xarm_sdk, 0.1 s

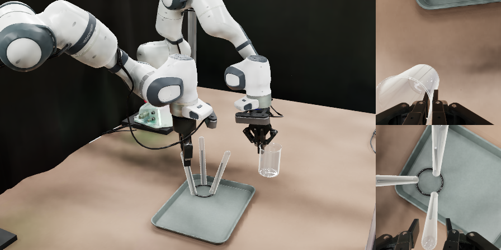R 387 16 151, -1 10 -99, 60 -79 -9, 43. L 544 320 90, 11 0 -99, -99 0 -11, 8. Camera 954 -1038 767, -43 82 -38, 88 47 0
right.set_servo_cartesian([386.7, 16.4, 150.8, -174.9, -3.1, 36.8])
right.set_gripper_position(413)
left.set_servo_cartesian([544.1, 319.7, 89.9, -173.9, 0.3, -90.2])
left.set_gripper_position(78)

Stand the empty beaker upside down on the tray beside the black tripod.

right.set_servo_cartesian([386.6, 16.3, 151.7, -174.8, -3.2, 36.7])
right.set_gripper_position(508)
left.set_servo_cartesian([544.1, 319.7, 89.9, -173.9, 0.3, -90.1])
left.set_gripper_position(3)
